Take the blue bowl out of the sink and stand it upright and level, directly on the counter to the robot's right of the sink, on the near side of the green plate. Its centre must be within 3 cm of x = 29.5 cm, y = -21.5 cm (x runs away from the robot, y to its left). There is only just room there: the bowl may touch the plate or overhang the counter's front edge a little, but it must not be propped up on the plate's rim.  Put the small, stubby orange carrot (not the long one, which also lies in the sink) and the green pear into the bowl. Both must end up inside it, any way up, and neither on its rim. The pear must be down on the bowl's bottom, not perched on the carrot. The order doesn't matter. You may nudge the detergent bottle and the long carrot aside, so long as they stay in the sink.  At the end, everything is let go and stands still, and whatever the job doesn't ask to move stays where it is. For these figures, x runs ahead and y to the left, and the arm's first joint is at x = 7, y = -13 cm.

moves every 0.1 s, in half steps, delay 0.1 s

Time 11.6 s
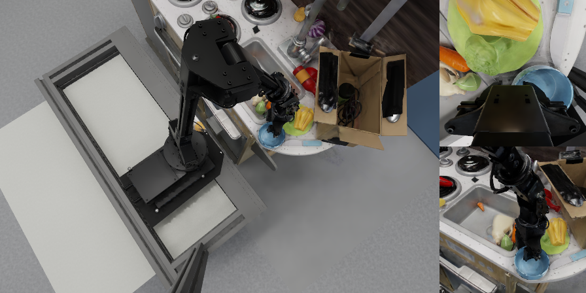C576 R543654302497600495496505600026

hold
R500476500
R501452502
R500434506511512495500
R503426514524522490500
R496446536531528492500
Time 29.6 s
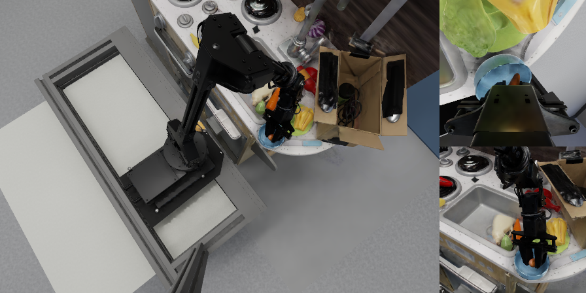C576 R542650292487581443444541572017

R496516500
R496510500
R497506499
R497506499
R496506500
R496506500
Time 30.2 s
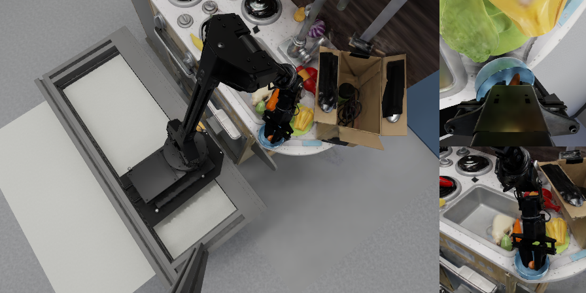C576 R542652292487581443444541572017

R497504499
hold
hold
hold
hold
R500502500500500500514
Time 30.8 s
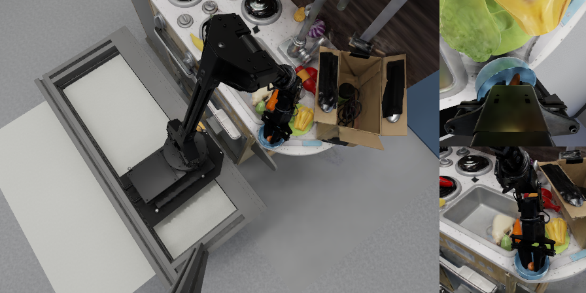C576 R542652291486581443443541572017

R500500500500500500512
R501500502500500500507
hold
hold
hold
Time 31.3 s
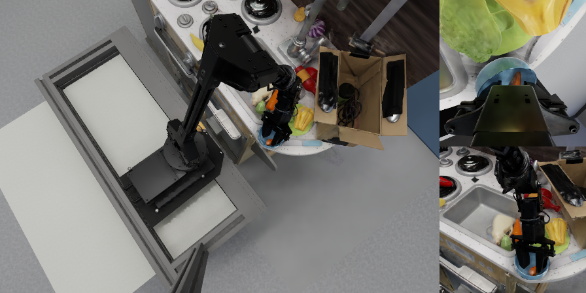C576 R542653291486581443443541572028

R501478502503488503500
R500458500508476508500
R500454511512468508500
R498460520513468510500
R493474540513466510500
R488484561513466510500
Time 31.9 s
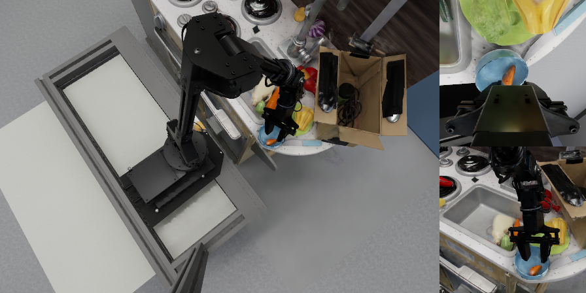C576 R543646294495585447426532559028

R486492575511466511500
R486496581511468511500
R492498555507480506500
R490504554507478506500
R487510564509472511500
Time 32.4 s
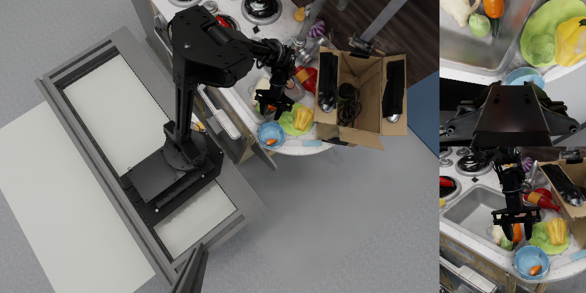C576 R539645309501589454411522540028

R490508560510476509500
R493514551509474507500
R492522549511468511500
R494516537509480507500
R495522519503494503500
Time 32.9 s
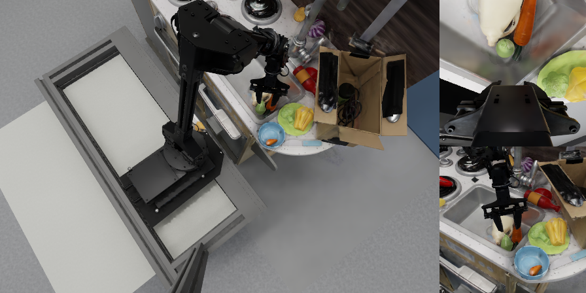C576 R537648321504592460403513520028

R497530514
R496534510
R496526512
R498520510
R499514509
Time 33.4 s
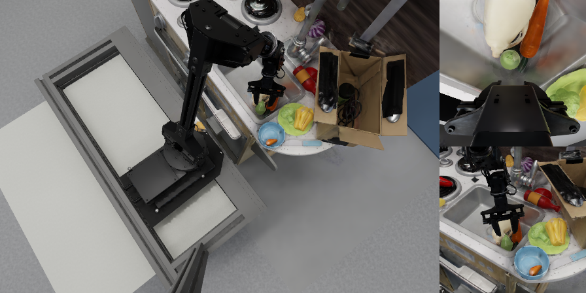C576 R536655322503592461403512519028

R500514504
R500514504
R500516504
R499516503
R499508503
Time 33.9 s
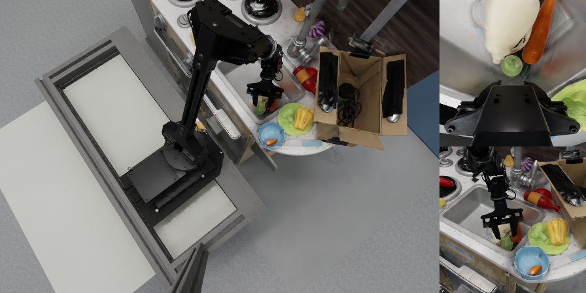C576 R536659322503592461403511520028

R500502504
R500500504
R500500504
hold
R500504504502500499513
R500510504502498499513
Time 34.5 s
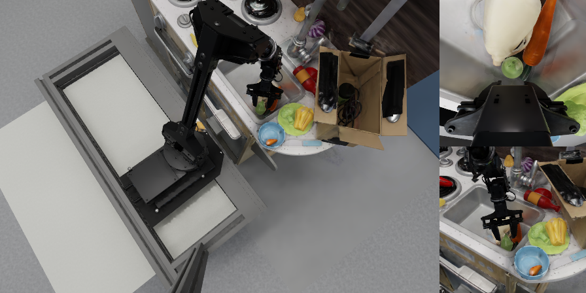C576 R536659322503592462403511520031

R500516504500498500508
R501516502
R501514502
R501514502
R501516502
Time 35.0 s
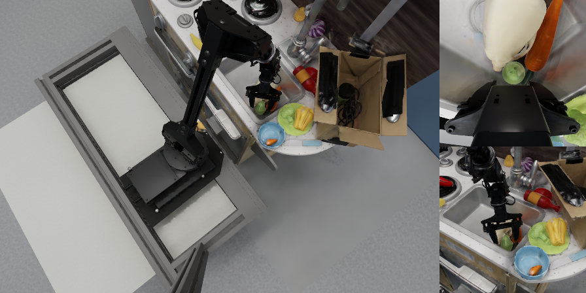C576 R536663323503592462403511520041

R502516499
R502514499
R502514499
R502512499
R502512499
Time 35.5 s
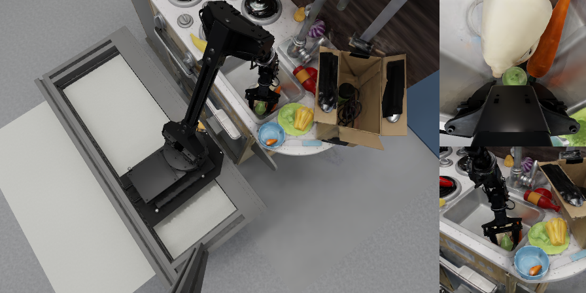C576 R536666322503592462403511519041

R502512499
R504512498
R503508497
hold
hold
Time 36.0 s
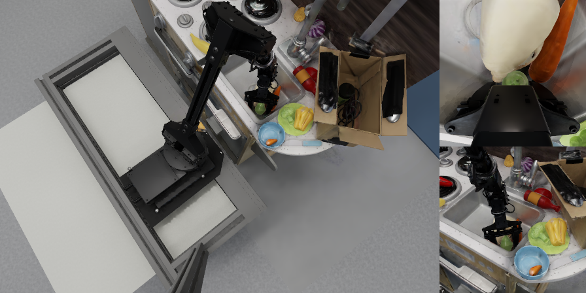C576 R536668322503592461402511519041

hold
R503500501502502499495
R501500502502500499495
R500500500500500500493
R500500500500500500493
R500500500500500500493
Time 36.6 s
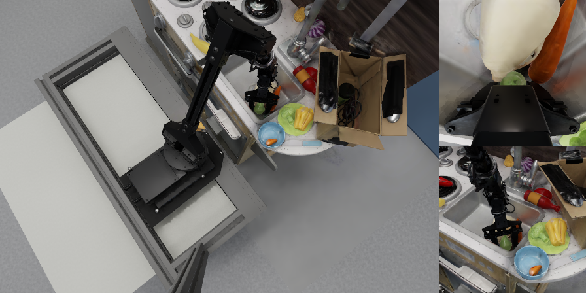C576 R536669322503592462402511519033

R501500502500500500493
R500500500500500500495
R500500500500500500495
R500486500500500500506
R500470500
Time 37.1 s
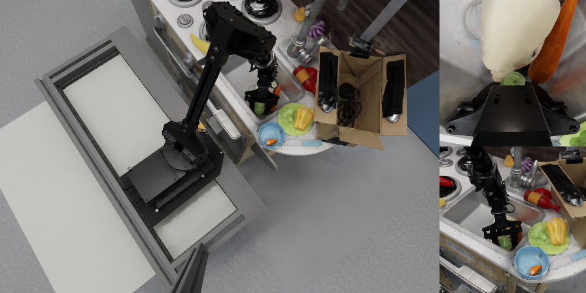C576 R536669322503592462402511519032

R500452494
R502434488
R502420478
R500412470
R500444478
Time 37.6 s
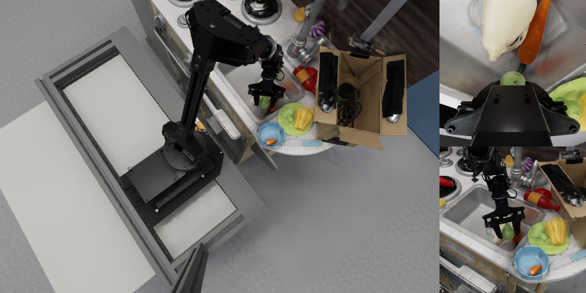C576 R538653321507592462402513516032

R498478490
R495496493
R492500492
R492500492498504505500
R493500494
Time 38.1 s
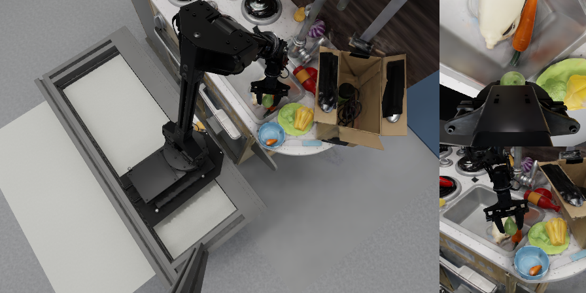C576 R538649320507593464402514517032

R497500497
hold
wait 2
R500480500505500502500
R501460502512502502500
R504450490518504501500
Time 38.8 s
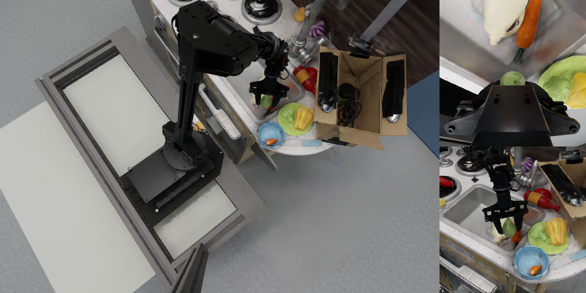C576 R537647319503594466402510518032

R506452478523504503500
R509468459522506502500
R511484448520508501500
R512498441515508500500
R516504439514508498500
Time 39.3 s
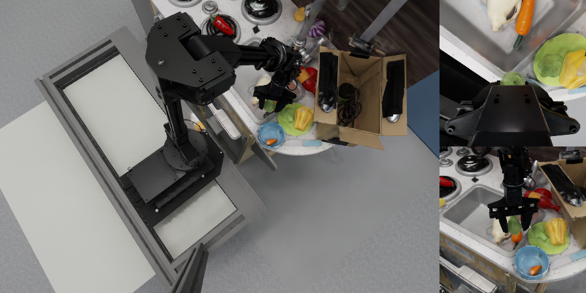C576 R538640311498598479402502520032

R514514440517508499500
R512518445517508499500
R511514459511508500500
R509520475511506500500
R507526486513504499500
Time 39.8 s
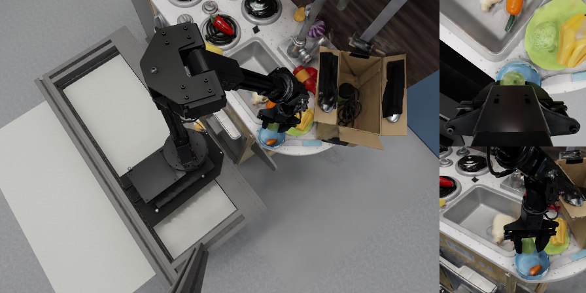C576 R540643300496600493403498523032

R504528490511504500500
R502524490509504501500
R503516492504504500500
R505514496504502498500
R504516500504502498500
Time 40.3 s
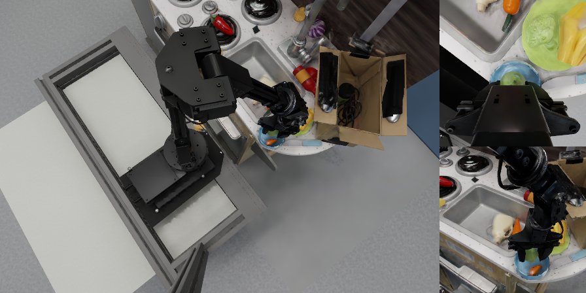C576 R541647298495600500403495525032

R502518499504502500500
R502518499
R504514498
R504508498
R504502500
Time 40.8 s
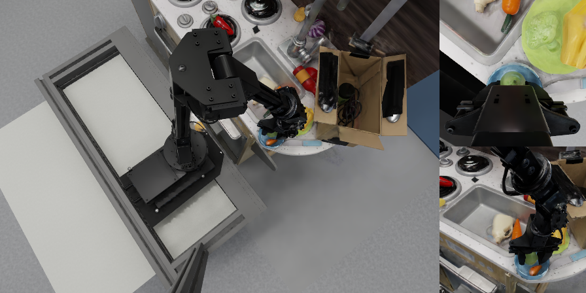C576 R541650298493600502404493525032

R504502500
R504502500
R504502500
hold
hold
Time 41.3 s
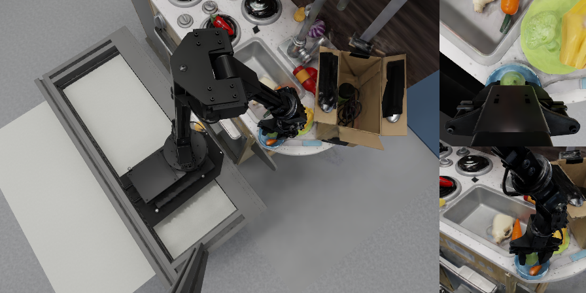C576 R541650298494600502404494526032

hold
R500500500502500499514
R502500499502500499508
hold
hold
hold
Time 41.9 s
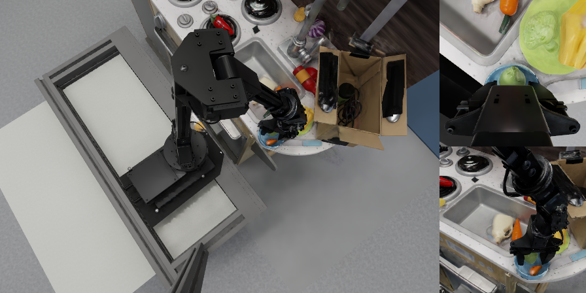C576 R541651298495600502404494526040

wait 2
R500482500
R500466500
R501450502
R502440504
R499440518
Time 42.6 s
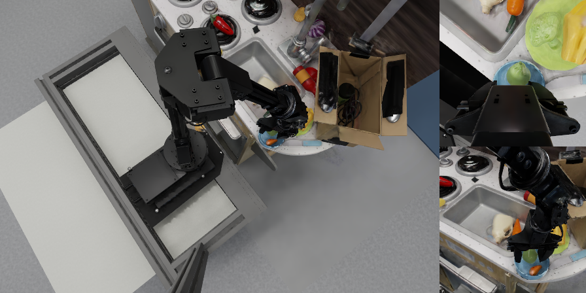C576 R539644298491600503404491527040

R499442529
R493438546
R488434561498494496500
R492456544498492494500
R499482518498492496500
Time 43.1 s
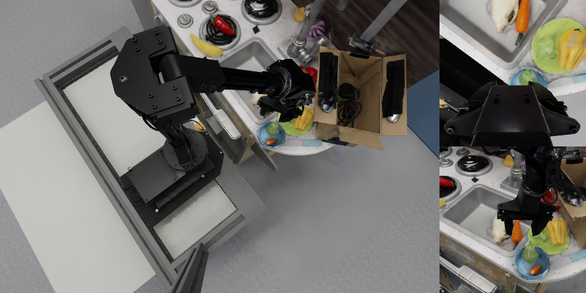C576 R537631307493600504405492529040

R500496504
R501496502
R501496502
hold
hold
hold
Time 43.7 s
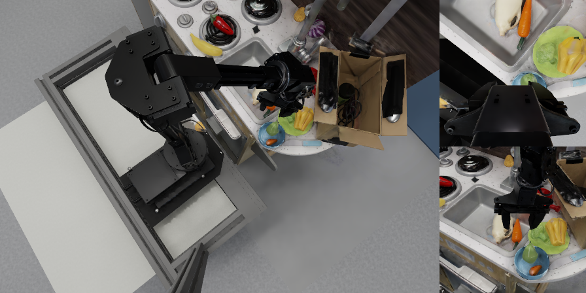C576 R537630307493600504404492527040

hold
hold
hold
hold
hold
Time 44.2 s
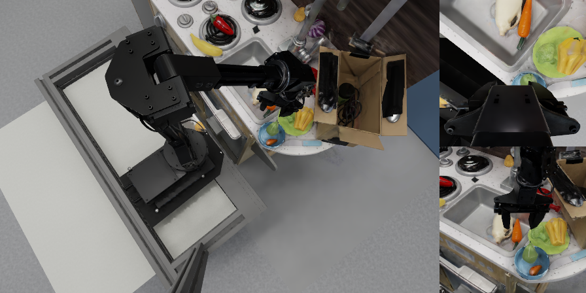C576 R537630308493600504404492527040

hold
hold
hold
hold
hold
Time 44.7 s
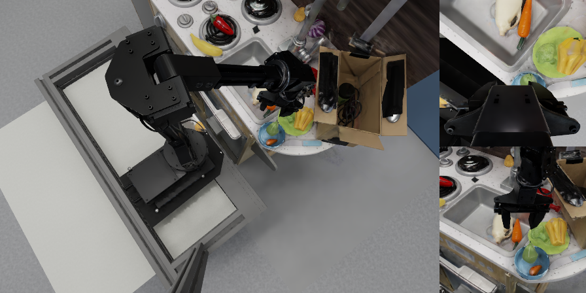C576 R537630308493600504404492527040

hold
hold
hold
hold
hold
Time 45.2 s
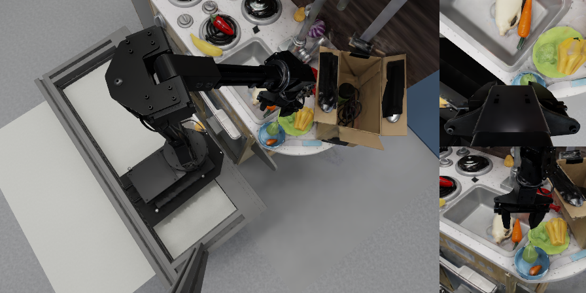C576 R537630308493600503404492527040

done
